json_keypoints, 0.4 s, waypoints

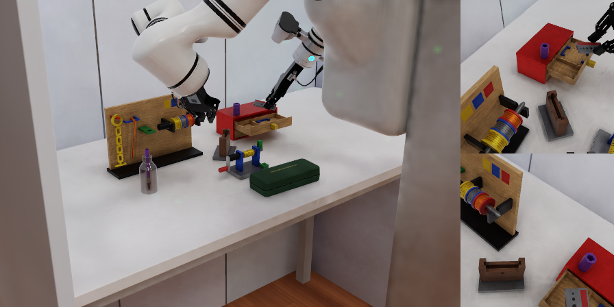R 425 -115 123, 54 22 -81, 61 -77 20, 25. L 380 118 143, 33 -56 -76, -86 -50 0, 14. Camera -631 852 578, 72 -57 -39, -62 -78 0
{"right": {"points": [360.5, -141.2, 220.5, 411.2, -97.3, 118.4, 438.9, -132.0, 127.3]}, "left": {"points": [340.7, 184.9, 235.2, 365.0, 109.5, 143.4, 394.6, 126.8, 143.5]}}

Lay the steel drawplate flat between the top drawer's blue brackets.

{"right": {"points": [382.3, -146.0, 221.4, 433.8, -121.4, 115.4, 442.0, -139.6, 117.0]}, "left": {"points": [340.7, 184.8, 235.2, 364.8, 109.5, 143.3, 394.6, 126.9, 143.3]}}
